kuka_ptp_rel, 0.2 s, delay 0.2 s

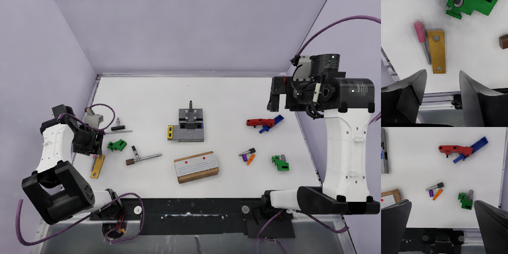R joints -1 80 111 -82 0 -3, 277 -307 343, 63 -1 -78, 0 -100 1, 90. L joints 26 79 59 -58 9 34, 216 410 99, 23 -5 -97, -14 -99 1, 51. Camera -109 13 853, 51 -1 -86, -1 -100 1

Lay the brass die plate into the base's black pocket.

L: PTP_REL {A1 0.26, A2 1.07, A3 -2.56, A4 1.35, A5 -0.17, A6 -0.25}
L: GRIP(50.1)
